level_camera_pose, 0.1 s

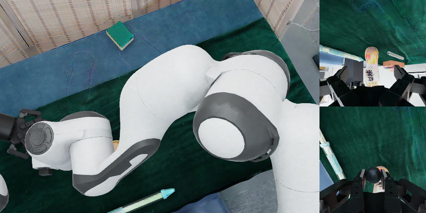R -209 1077 201, 12 99 3, -10 -2 99, 27. L -348 1118 281, 83 53 -15, 17 0 98, 85. Camera 1252, 0 94 33, 100 0 0
R448769300512599503490498599027 L413780320583553485517500598085

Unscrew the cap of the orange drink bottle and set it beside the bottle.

R448778301513599504478499598000 L405777322581556486517500599085
